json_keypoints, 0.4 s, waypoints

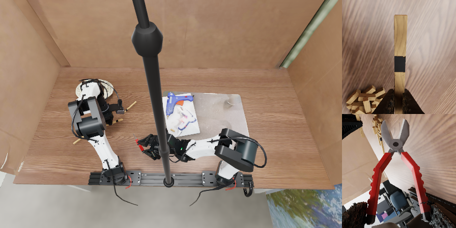R 130 143 121, 18 87 -47, -43 -36 -83, 57. L 281 339 86, -27 -10 -96, -87 -40 28, 7. Camera -173 -12 991, 49 2 -87, 1 -100 -1
{"right": {"points": [109.0, 39.2, 177.1, 147.1, 156.9, 152.8, 113.7, 129.2, 88.9]}, "left": {"points": [312.5, 351.4, 201.2, 268.7, 334.0, 90.0, 292.6, 344.9, 82.2]}}

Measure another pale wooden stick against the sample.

{"right": {"points": [172.4, 159.1, 178.9, 174.2, 281.7, 151.2, 149.2, 245.4, 90.4]}, "left": {"points": [268.3, 491.3, 183.6, 230.8, 445.4, 78.8, 242.4, 459.4, 70.5]}}
